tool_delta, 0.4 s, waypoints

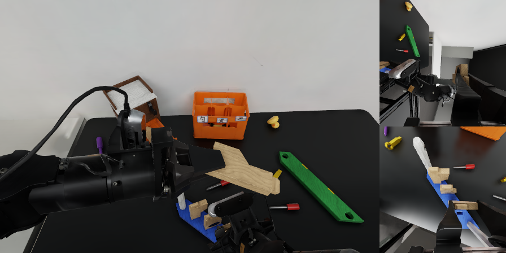R 74 526 134, -18 86 48, 94 1 34, 48. L 20 238 139, 96 18 22, 18 -98 2, 13. Camera 628, -3 76 65, 100 4 0

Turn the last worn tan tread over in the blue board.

R497501503500500500495 L500500500500500500494
